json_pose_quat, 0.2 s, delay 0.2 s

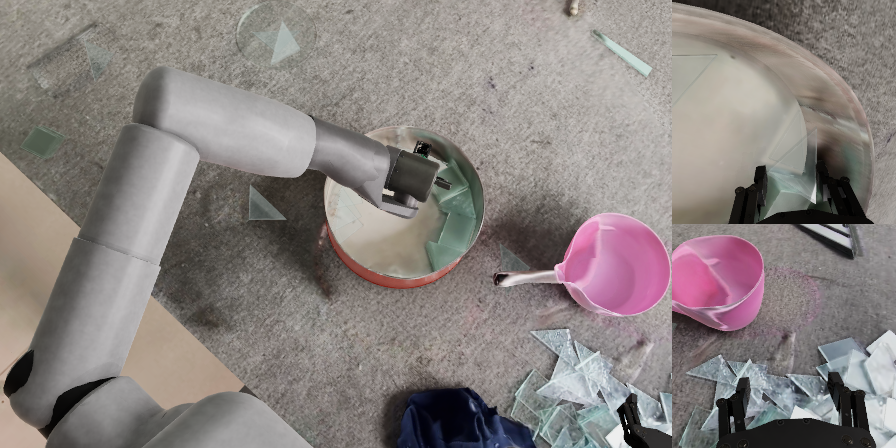R 467 -320 146, 79 24 -57, 29 -96 0, 72. L 563 187 48, 43 16 -89, 84 30 46, 46. Camera 153 4 1080, 22 20 -95, 67 -74 0
{"right": {"position": [0.467, -0.320, 0.146], "rotation": [0.069, -0.876, -0.132, -0.460], "gripper": 0.072}, "left": {"position": [0.563, 0.187, 0.048], "rotation": [0.134, 0.559, 0.795, 0.192], "gripper": 0.046}}

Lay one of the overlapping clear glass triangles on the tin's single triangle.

{"left": {"position": [0.566, 0.188, 0.036], "rotation": [0.133, 0.560, 0.795, 0.190], "gripper": 0.034}}
